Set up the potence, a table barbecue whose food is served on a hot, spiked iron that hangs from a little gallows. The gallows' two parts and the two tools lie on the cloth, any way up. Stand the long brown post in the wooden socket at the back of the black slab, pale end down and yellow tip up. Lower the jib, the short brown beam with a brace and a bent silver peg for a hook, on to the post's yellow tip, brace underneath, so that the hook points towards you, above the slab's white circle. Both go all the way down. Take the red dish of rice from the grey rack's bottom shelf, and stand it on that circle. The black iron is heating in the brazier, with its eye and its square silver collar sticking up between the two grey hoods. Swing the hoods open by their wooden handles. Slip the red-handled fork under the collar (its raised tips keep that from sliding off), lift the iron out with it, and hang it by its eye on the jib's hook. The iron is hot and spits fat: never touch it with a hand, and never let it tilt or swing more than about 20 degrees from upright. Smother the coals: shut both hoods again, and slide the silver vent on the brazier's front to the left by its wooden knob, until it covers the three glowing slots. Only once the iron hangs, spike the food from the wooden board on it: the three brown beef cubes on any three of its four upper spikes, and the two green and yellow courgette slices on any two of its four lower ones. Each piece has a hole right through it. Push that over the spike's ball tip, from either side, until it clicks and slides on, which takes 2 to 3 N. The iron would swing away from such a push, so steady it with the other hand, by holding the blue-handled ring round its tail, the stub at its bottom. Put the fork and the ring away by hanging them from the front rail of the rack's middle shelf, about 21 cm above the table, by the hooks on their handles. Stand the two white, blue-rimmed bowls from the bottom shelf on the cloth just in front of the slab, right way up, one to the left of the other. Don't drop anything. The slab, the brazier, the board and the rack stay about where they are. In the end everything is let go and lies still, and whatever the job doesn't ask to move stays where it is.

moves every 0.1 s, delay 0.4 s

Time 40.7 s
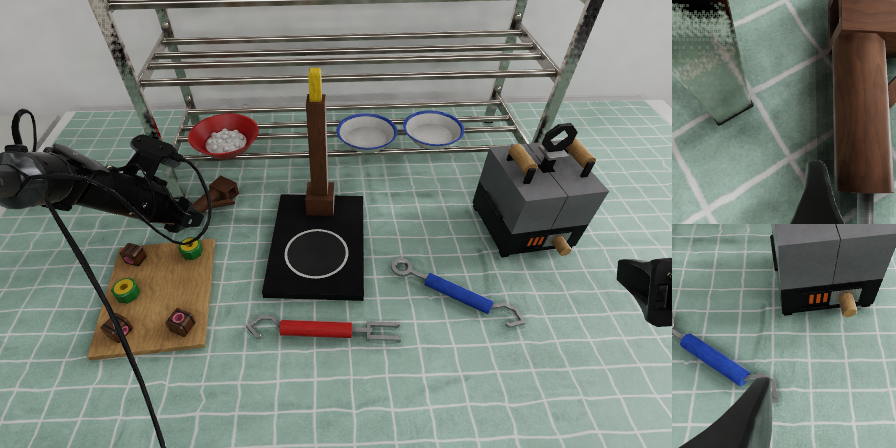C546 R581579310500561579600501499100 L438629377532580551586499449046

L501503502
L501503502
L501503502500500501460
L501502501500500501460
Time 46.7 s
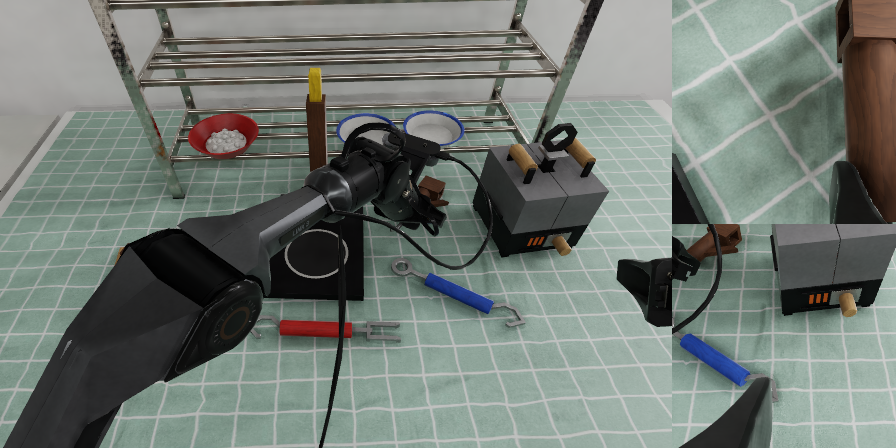C546 R581579310500561579600501499100 L531626372531582549584500446024

L501493503
L501493503
L501493503
L501494503
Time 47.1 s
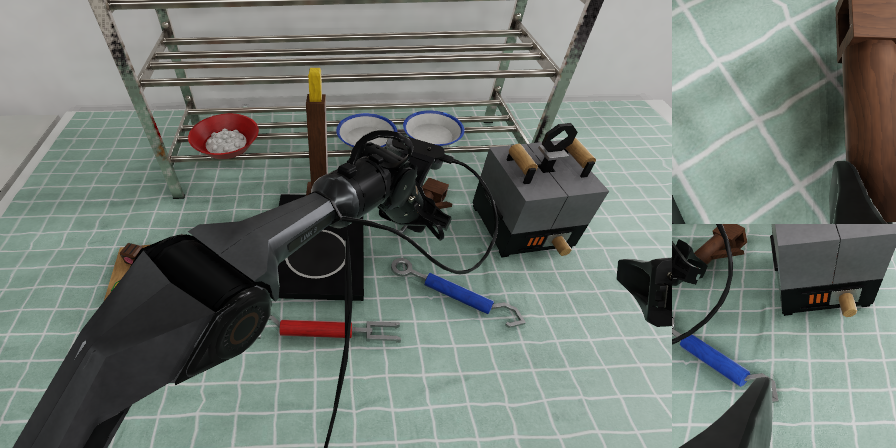C546 R581579310500561579600501499100 L533627372530582549585500448024

L501494502
L501496502
L501497501
L500497501
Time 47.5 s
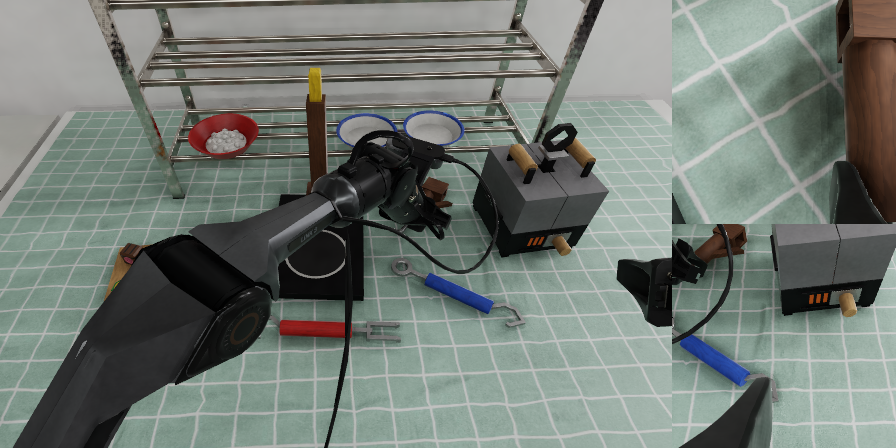C546 R581579310500561579600501499100 L533627372531581550585500448024

hold
hold
L499501501
L499503502
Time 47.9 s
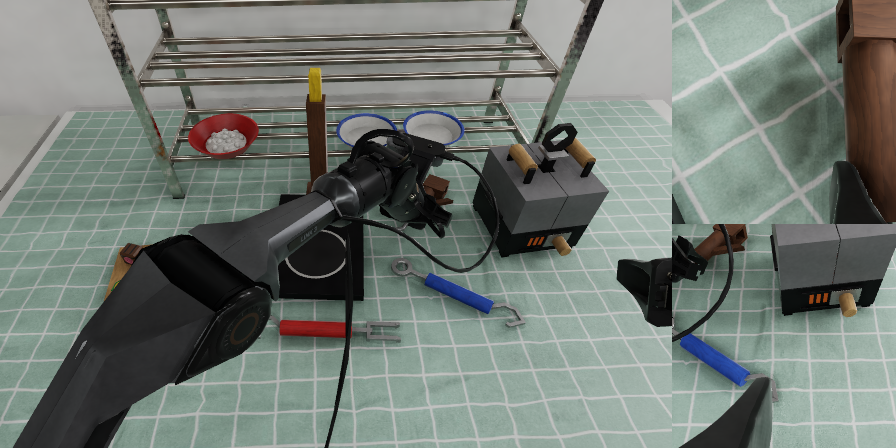C546 R581579310500561579600501499100 L533626373531581550585500448024

L498507503501500500490
L498510503
L497513502501500500490
L497515501
L496515500
L497512500
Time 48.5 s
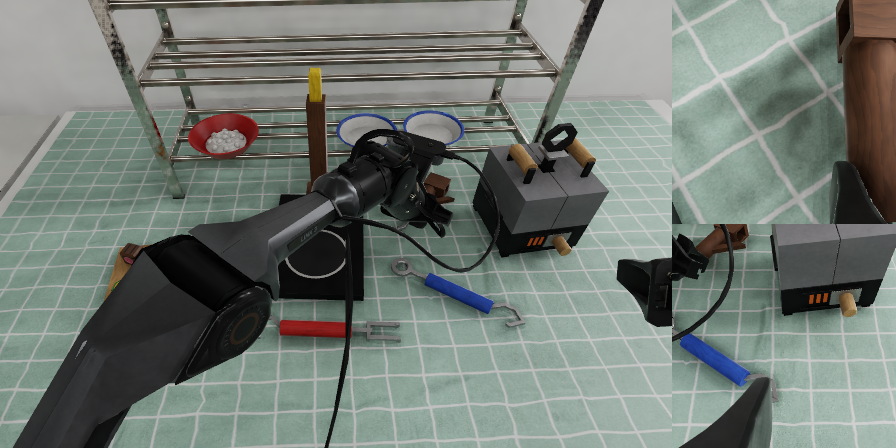C546 R581579310500561579600501499100 L534626374532579552585500447024

L496511499
L496511499
R498502501500500500485 L496511499
R497503502500500500485 L496509499
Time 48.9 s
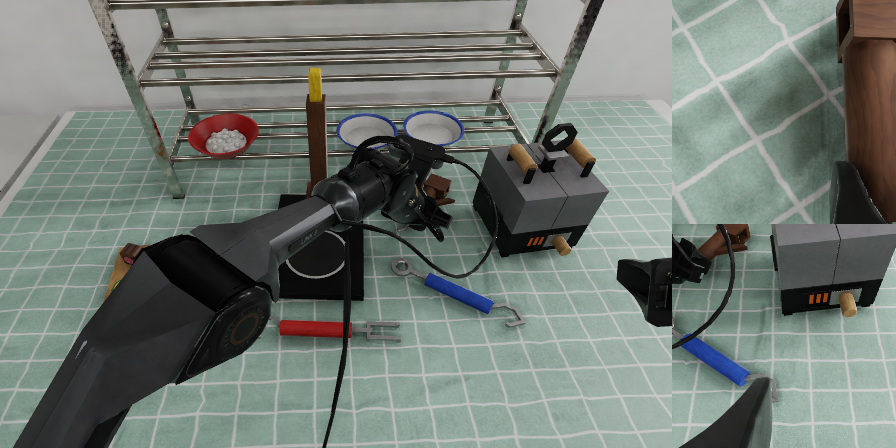C546 R581579310500561579600501499100 L534627374533578553585500447024

R494505505500501500477 L496509499499500501516
R492508508499502500484 L496508499499500501516
R490512511498503500477 L496502497499500501513
R489514513498504499484 L496495495
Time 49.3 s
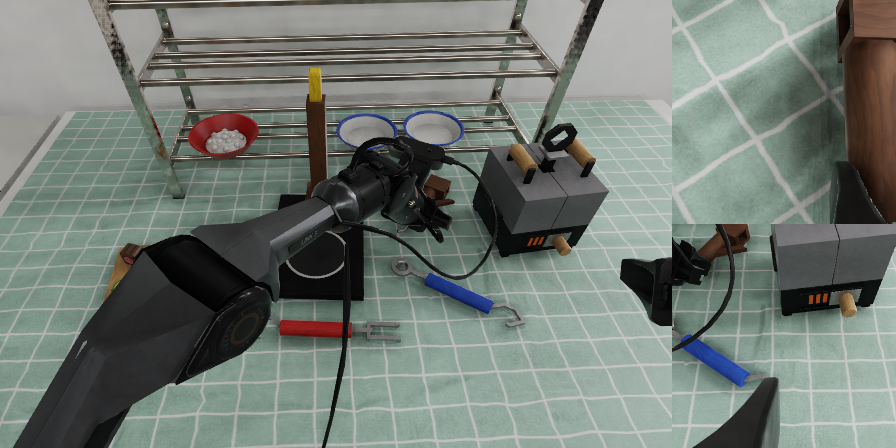C546 R581579310500561580600502499086 L534628374533578553585500447024

R486515516499505499483 L494485488
R485515518499506500491 L492474484
R482518521499508500495 L485468479501499499500
R480520524498509499500 L480467477502498499500
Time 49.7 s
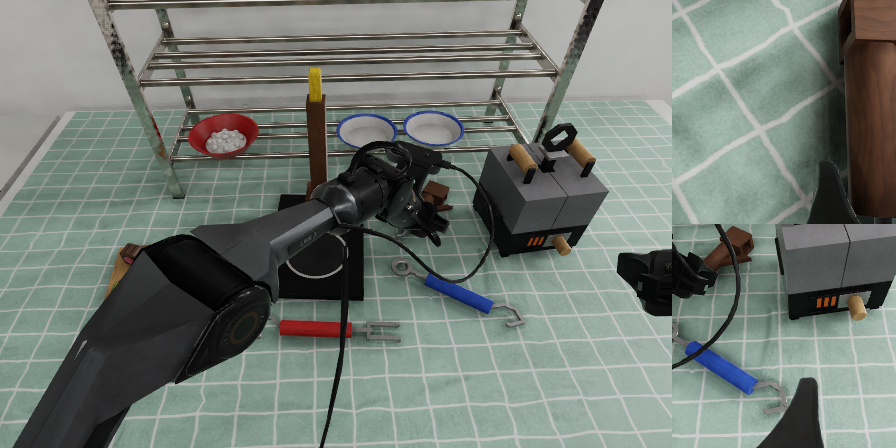C546 R577581314501562579600502496057 L533630373532579552585500447038

R479520526499510499500 L474472476502496499500
R478517527500510499500 L470478477503495499500
R481515525500509499500 L470483480503495499500
R480514526501509499500 L469485480503495499500
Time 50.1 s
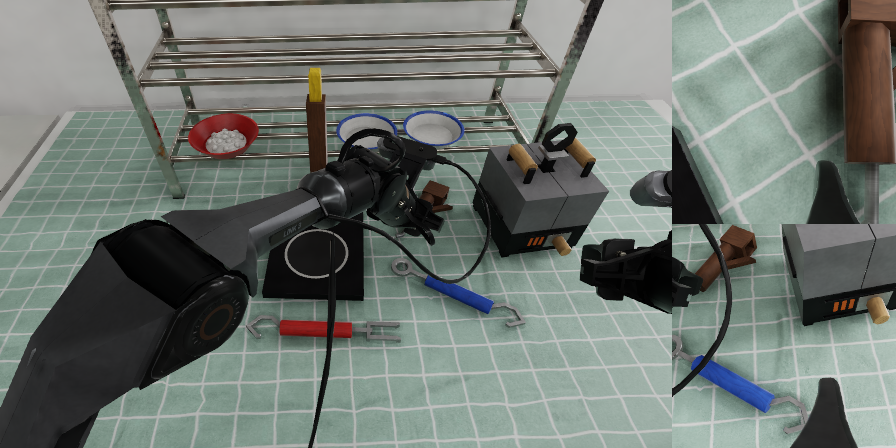C546 R570587321506564577599503490048 L527622367531580552586501448038

R480515527501509499500 L468485479503495498500
R478516528501509499500 L466484478503494498500
R477516528500509499500 L465484478503494498500
R478516528500510499500 L465484478503493499500
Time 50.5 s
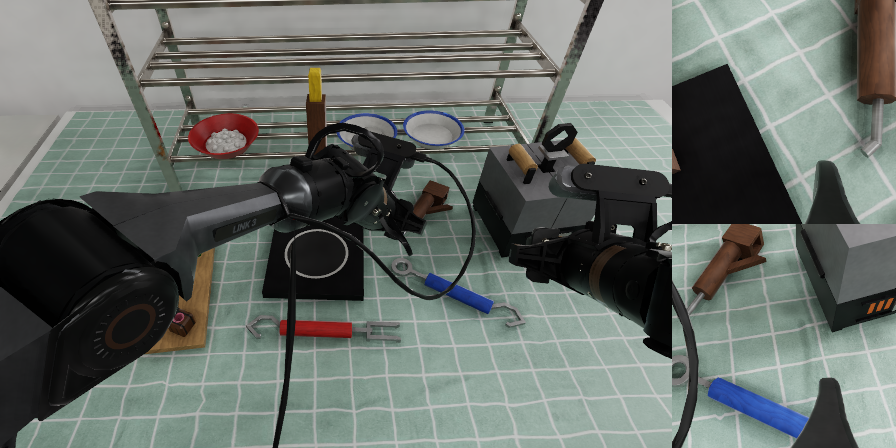C546 R562594330513565575598502481048 L518616360528578556588502453038

R478516528500510499500 L465484478503493499500
R487510518501507498500 L477489486502495499500
R487509518501507498500 L476489486502496499500
R484511521501508498500 L473489483502496499500
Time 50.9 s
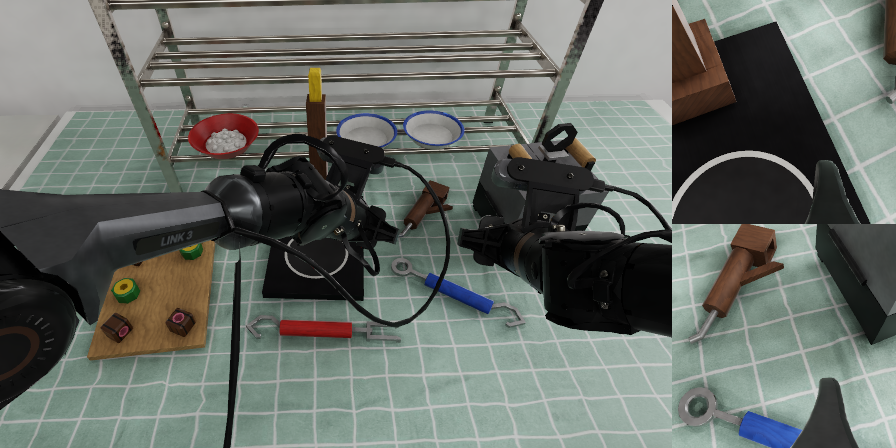C546 R553601339519567572596503472048 L506611353525576560591502459038

R479514527500510498500 L467488478502494499500
R487510517500507499500 L476491485501495500500
R487510516500508499500 L476490485502495500500
R485511519500509498500 L471489482502495500500
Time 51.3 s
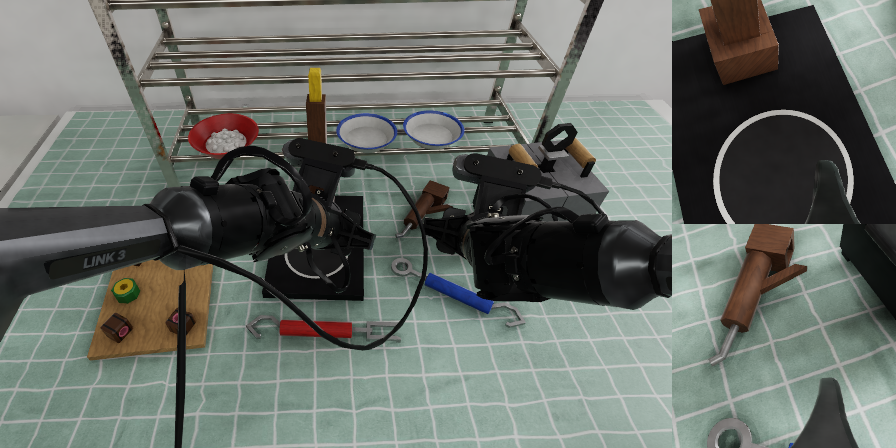C546 R546606347524567570594503465048 L498607347523574563593502464038

R480514524500510498500 L465489479502494500500
R487511515499507498500 L473492485501495500500
R490509512499506498500 L476494487501495501500
R490507512499506498500 L477494487500495501500
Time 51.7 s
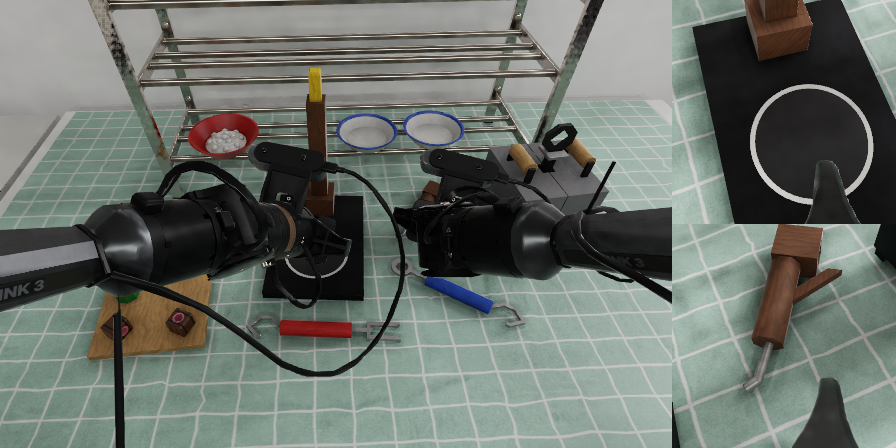C546 R539611355529568568591503458048 L490603342521572566595502469038

R490506512500506498500 L476495487500495501500
R492506509499505497500 L478496489500496501500
R494505507499504497500 L481498490500496501500
R496503505499503497500 L485499491500496502500
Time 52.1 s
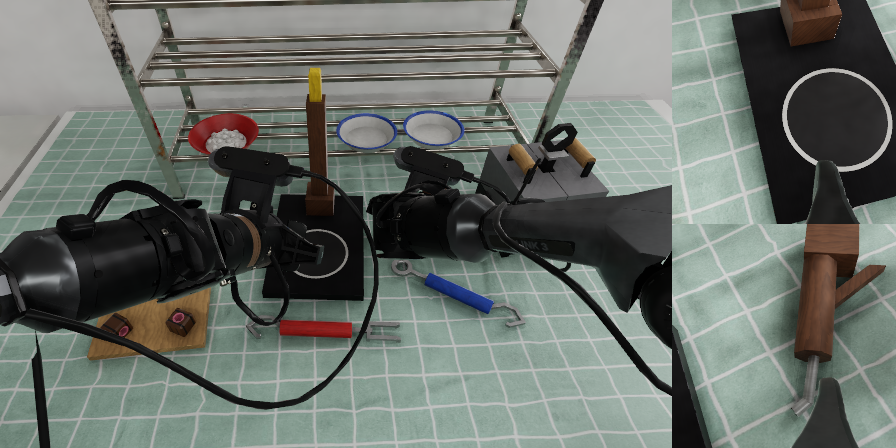C546 R533616361533569565587504451048 L483600337519570569596501473038

R497501503500503497500 L487499492500497501500
R498501502500503497500 L488499493500497501500
R498501502500503497500 L488499493
R498501502499503498500 L488499494499497501500
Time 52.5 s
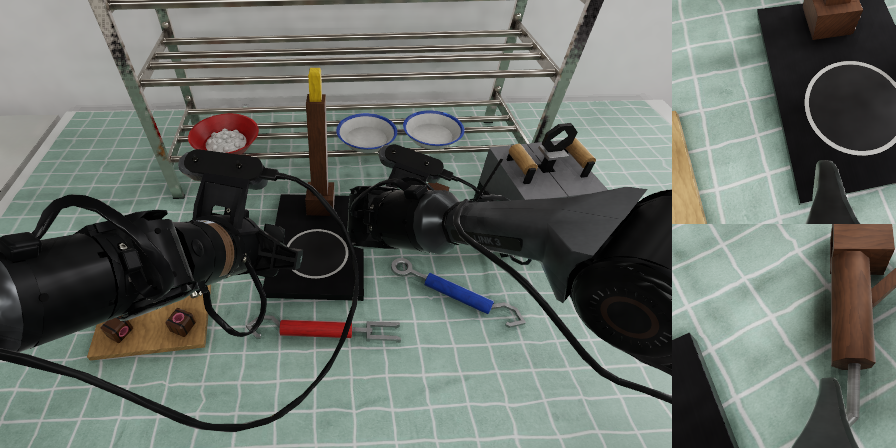C546 R529619365536569563585503448048 L478598334517569570597501476038

R498500501499502498500 L488500494499497502500
R500499499499502498500 L491501495499498502500
R502498498500501497500 L493502496
R503497497500501497500 L495503497
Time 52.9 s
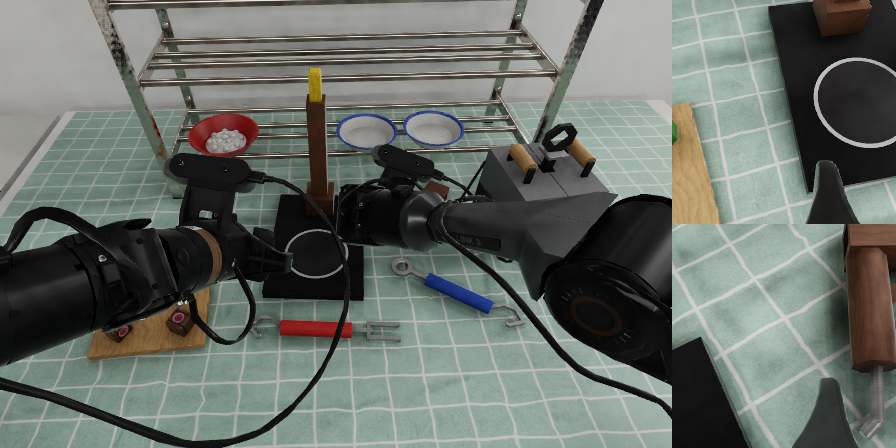C546 R528621367537569562584503446048 L475597333516569571597501477038

R504496497500501497500 L495503498
R504496497500501497500 L495503498
R504496497500501497500 L495503498
R502496498 L496502498
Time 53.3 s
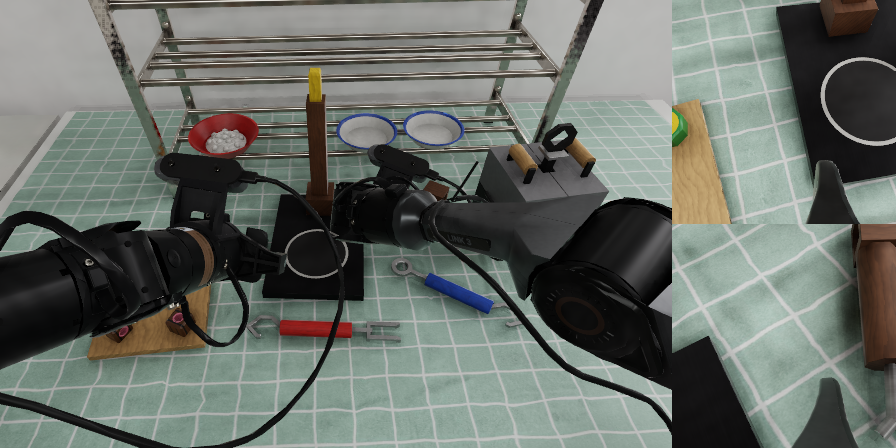C546 R527622368537570561584503445048 L474596332515568571598501478038

R501497498 L498501498
R500497499
R500498500
R500498501
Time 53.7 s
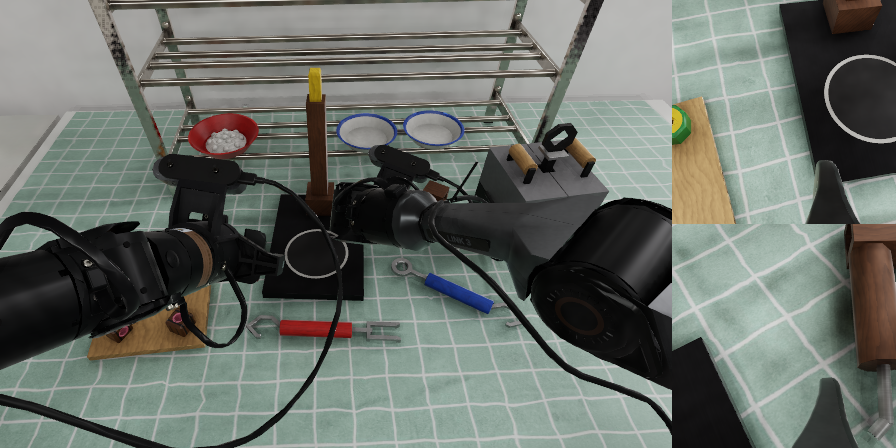C546 R528621367539569561583501445048 L473597332514569571598502479038

hold
hold
hold
R503501503 L494498500500498500500
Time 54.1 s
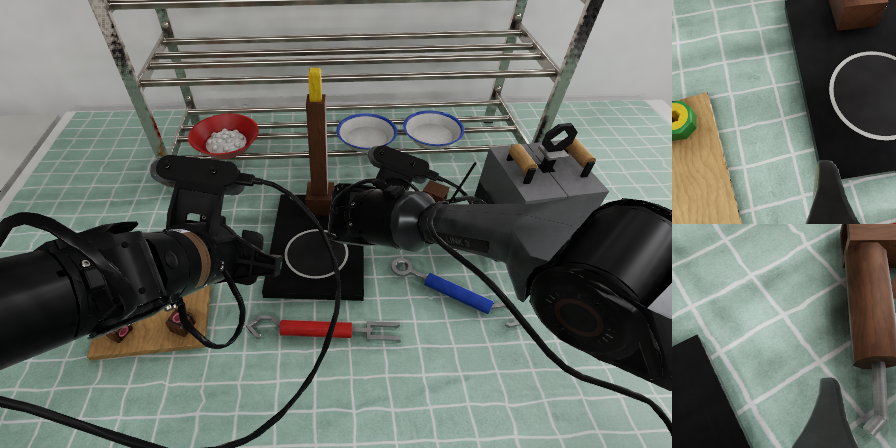C546 R528621367540569561583501445048 L473597331513569571598502479038

R505504505 L488496500
R508509508 L476491497501495500500
R511514511 L465488495501493501500
R511515510 L470489495501494501500
R511518510 L469489492500494501500
R509519510 L466489489500494500500
R508519511 L465489488500494500500
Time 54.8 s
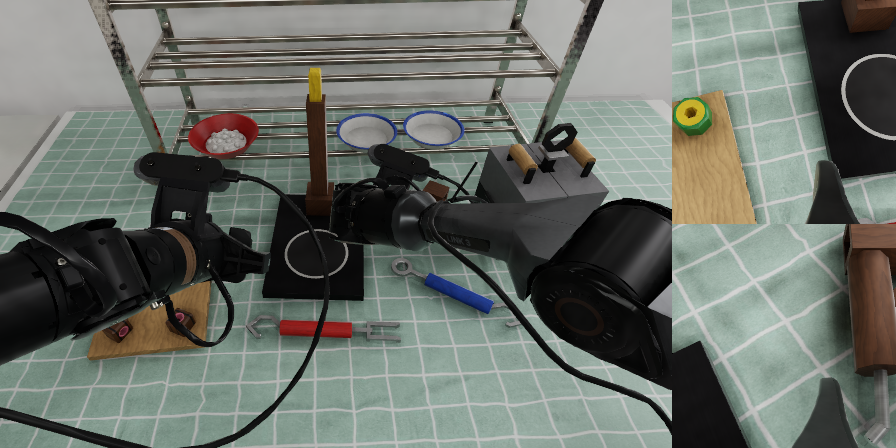C546 R529621368539568562584501446048 L466594331510569572599502484038

R507518510 L465489485500494500500
R506515510 L465489482501494500500
R504513509 L468490481501494500500
R503510507 L470490477501495500500
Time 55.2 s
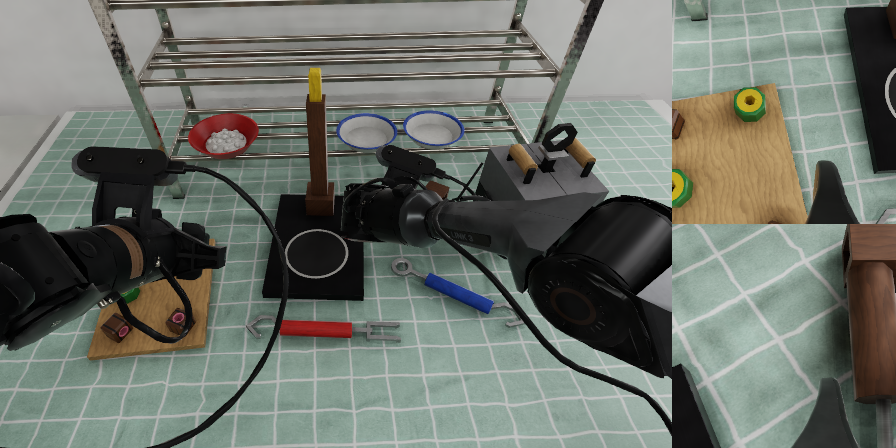C546 R532625371540568561584500446048 L455590328505568573600502492038

R502509506 L471490474502495499500
R502508504 L474491475502496499500
R501507503 L478491471503497499500
R501506503 L482491470504499499500
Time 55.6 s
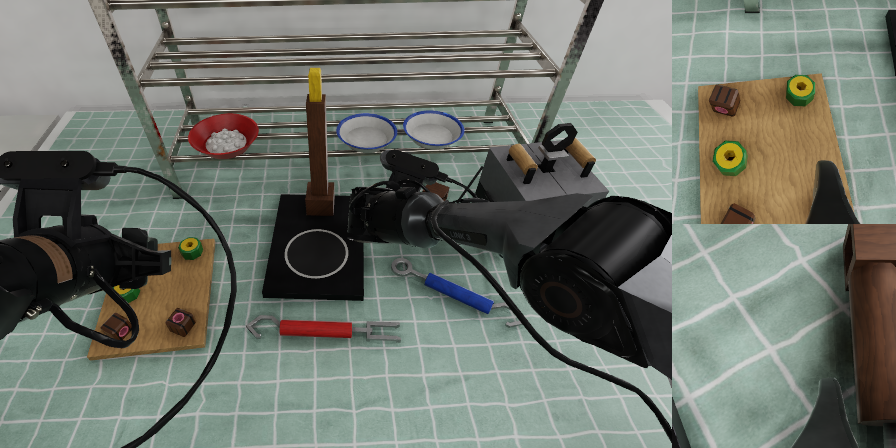C546 R534628374540568561584500446048 L444586321499567574600502499038

R501506502 L488493477503500500500
R501506502 L495495484503501500500
R501506502 L498495488503501500500
R501505502500501501460 L498497493
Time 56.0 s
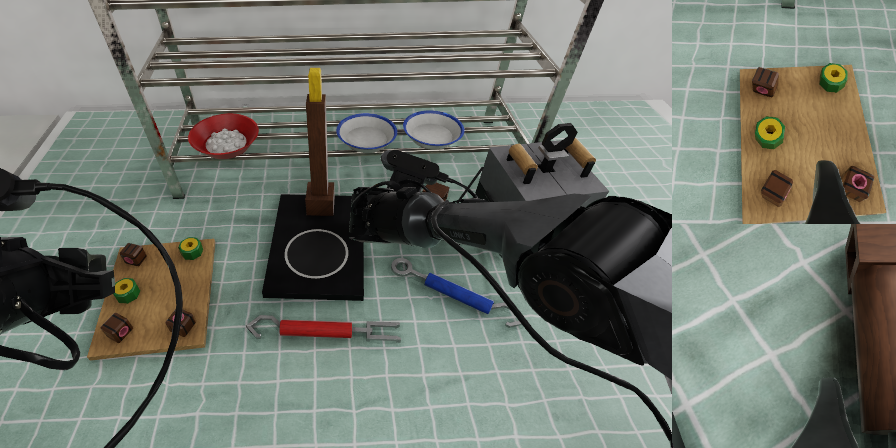C546 R534628374540568561584500446048 L436583312497564576600500504038

R500503501500501500460 L499498497
R500501501501501500467
R500500500500500500477
R500500499500500500477
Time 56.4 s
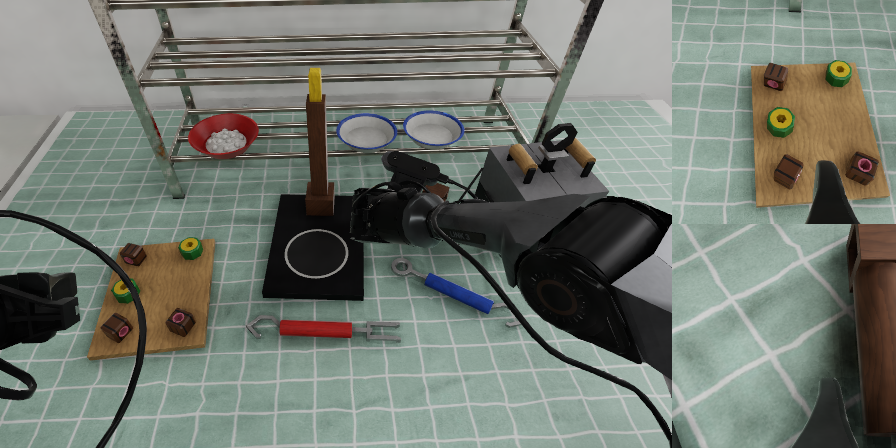C546 R534630374539569561584500445034 L434581307497562579600500504038

R500500499500500500477
R501498499
R501495499
R501488499
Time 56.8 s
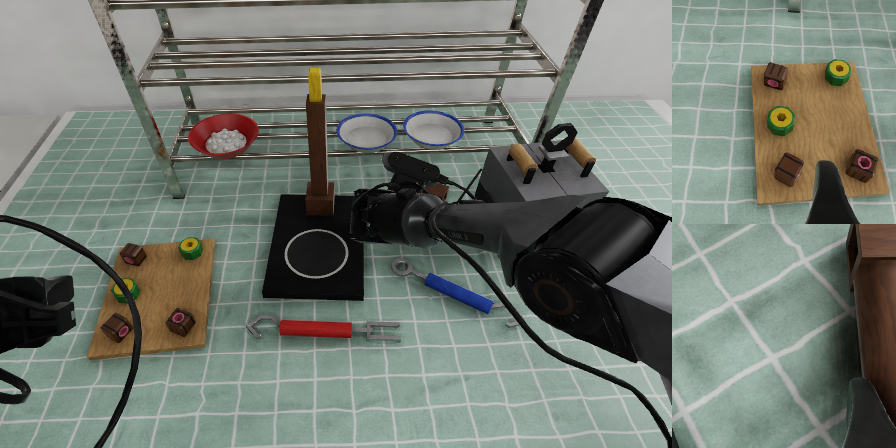C546 R534630375540568561583501445024 L434581306497562579600500503038

R501483499
R501482499
R501481499
R501481499
R501481499
R501482499
R501484500
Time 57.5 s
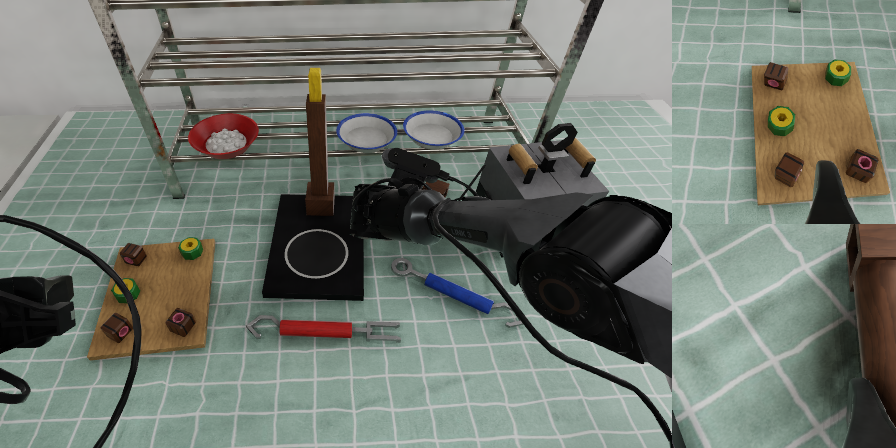C546 R534627375539569561584501445024 L434581306497562579600500503038

R501484500
R501484499
R501486499
R501488499
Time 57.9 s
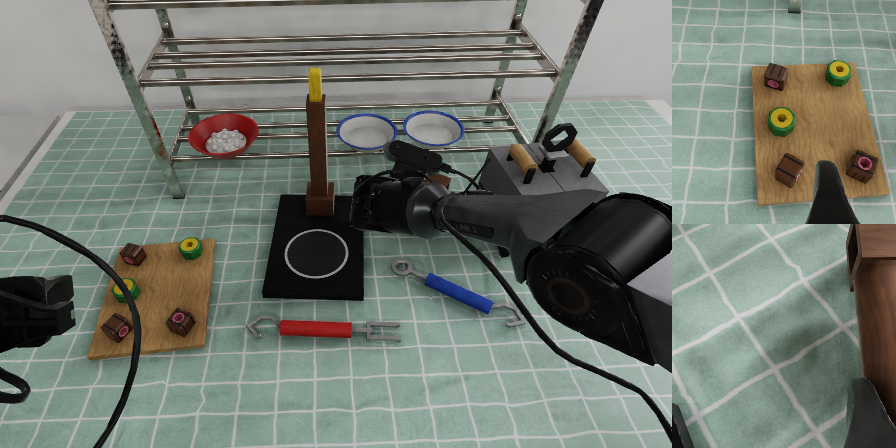C546 R534624375539569561584501445024 L434581306497561579600500503038

R501491500
R501492500
R500491500
R501492499
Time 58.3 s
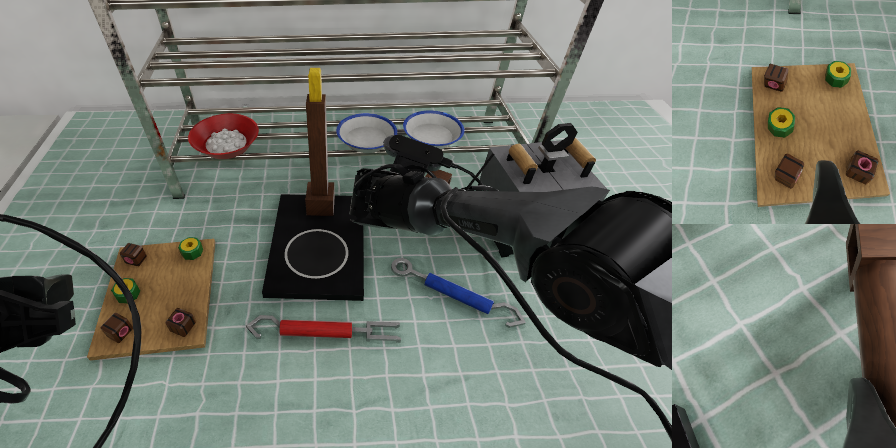C546 R534622375539569561584501445024 L434581306497561579600500503038

R501493499
R500495500
hold
hold
hold
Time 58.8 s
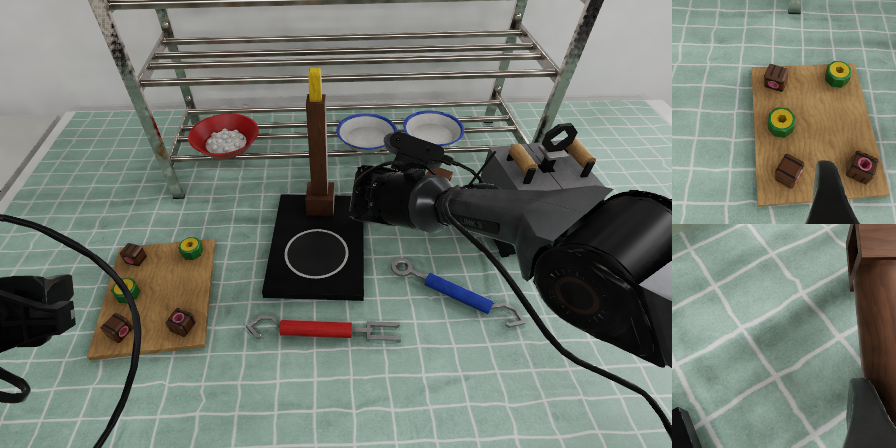C546 R534620375539568561583501445024 L434581306497561579600500503038

R497496498500499502490
R493491496500498505490
R486480492501496511490
R479472489502493515490
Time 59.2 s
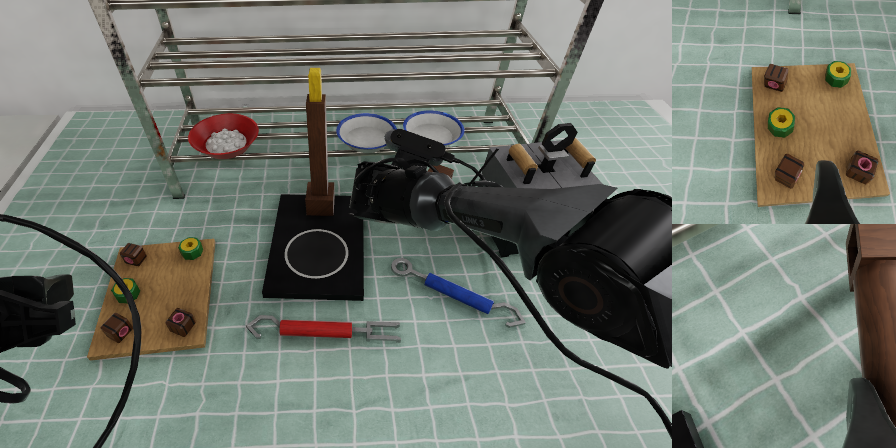C546 R534620375539569561583501445024 L434581306497561579600500503038

R481478491501494513490
R481476489502493514490
R480474487502493515490
R481475487502493515490
R479471487503492516490
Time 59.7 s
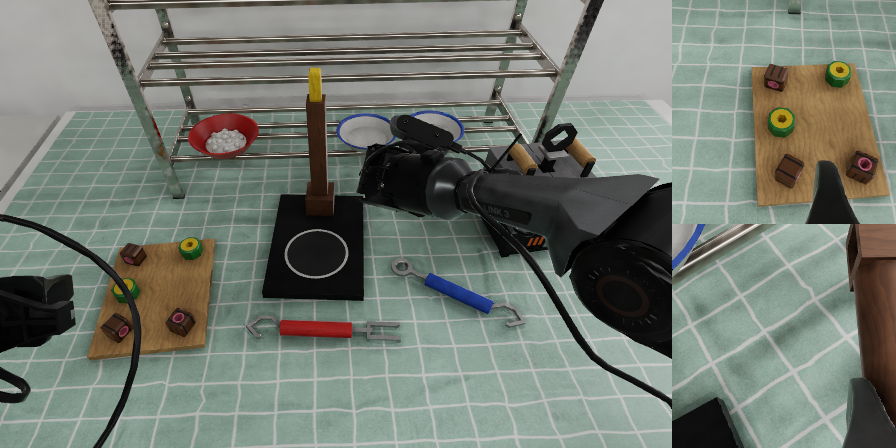C546 R531611373528572564584514447024 L434581306497561579600500503038

R479469484503492516490
R480472485503492515490
R479470484503492516490
R479468483504492517490
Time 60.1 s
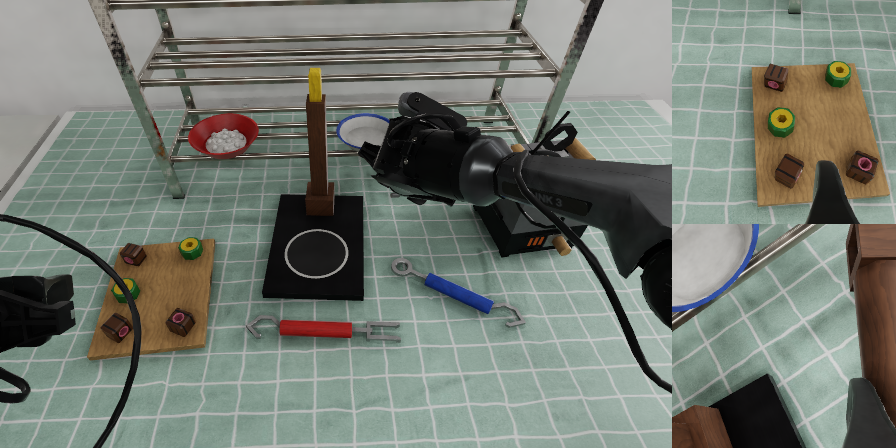C546 R527602369514573567583528451024 L434581306497561579600500503038

R481472485504492515490
R480470485505492516490
R479468484505491517490
R481473486505492515490
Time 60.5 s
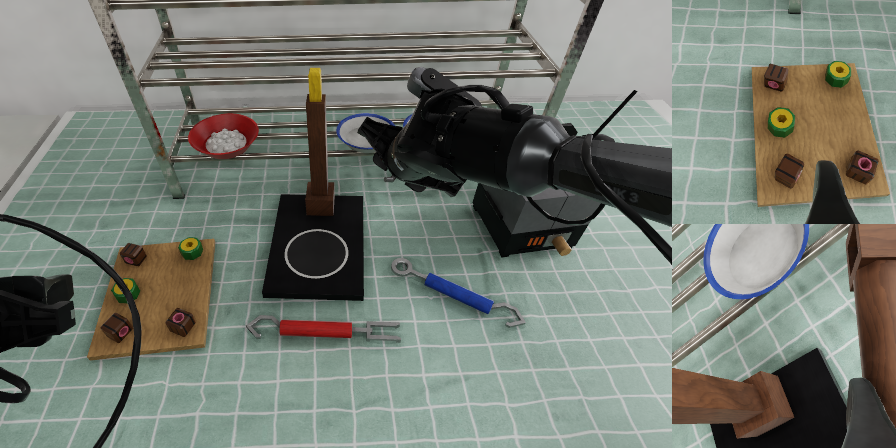C546 R522591364498572570579544457024 L434581306497561579600500503038

R480470486506492516490
R478468485506492518490
R481475488505493515490
R479473489506493517490
